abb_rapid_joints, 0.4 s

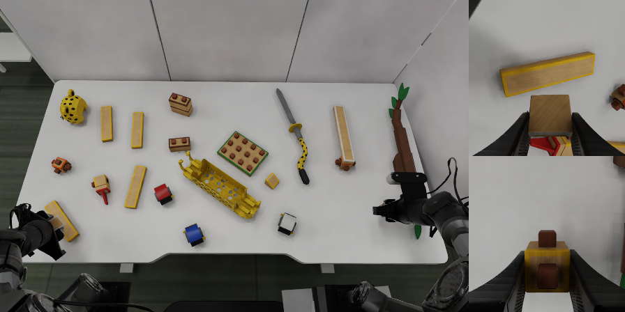R joints -33 84 -33 14 31 -44, 231 -417 78, 29 0 -96, 1 -100 0, 31. L joints 52 64 -19 -31 29 -53, 167 433 98, 42 16 -90, 67 61 42, 31. Camera 4 -2 856, 43 -1 -90, 2 -100 2
T_ROB_R: MoveAbsJ [-33.0,83.7,-33.2,13.9,31.1,-43.7], vmax, fine, tool0;
T_ROB_R: g_MoveTo 30.6;
T_ROB_L: MoveAbsJ [51.6,63.9,-19.0,-31.5,29.2,-53.4], vmax, fine, tool0;
T_ROB_L: g_MoveTo 30.9;

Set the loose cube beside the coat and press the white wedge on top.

T_ROB_R: MoveAbsJ [-23.5,84.5,-41.4,12.2,35.1,-41.0], vmax, fine, tool0;
T_ROB_R: g_MoveTo 0.0;
T_ROB_L: g_MoveTo 0.0;
